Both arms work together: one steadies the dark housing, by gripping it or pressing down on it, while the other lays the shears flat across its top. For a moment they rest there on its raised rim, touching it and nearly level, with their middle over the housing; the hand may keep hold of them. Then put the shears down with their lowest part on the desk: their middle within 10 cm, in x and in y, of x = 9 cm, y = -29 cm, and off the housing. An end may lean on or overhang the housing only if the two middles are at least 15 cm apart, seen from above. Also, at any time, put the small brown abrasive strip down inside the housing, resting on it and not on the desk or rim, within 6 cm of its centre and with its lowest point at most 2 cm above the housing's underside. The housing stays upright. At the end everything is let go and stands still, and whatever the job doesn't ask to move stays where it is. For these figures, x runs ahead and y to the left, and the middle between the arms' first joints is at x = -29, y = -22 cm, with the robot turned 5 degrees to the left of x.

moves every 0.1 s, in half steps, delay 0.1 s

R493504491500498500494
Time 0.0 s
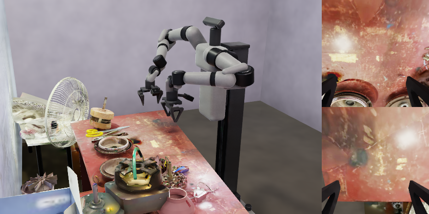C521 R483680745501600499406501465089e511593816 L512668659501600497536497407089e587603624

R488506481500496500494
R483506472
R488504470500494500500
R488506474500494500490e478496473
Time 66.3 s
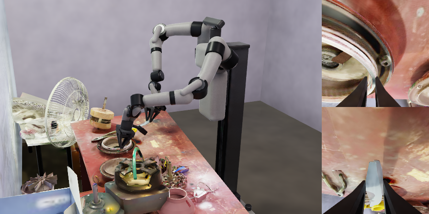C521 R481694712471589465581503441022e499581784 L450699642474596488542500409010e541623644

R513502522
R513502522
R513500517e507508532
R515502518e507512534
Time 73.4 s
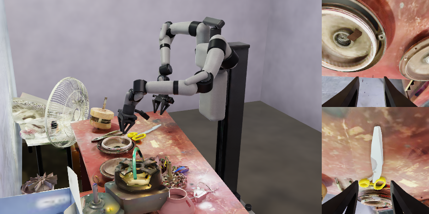C521 R493689730471589465582504443041e511581807 L453679643474596488542500409031e546614638

done
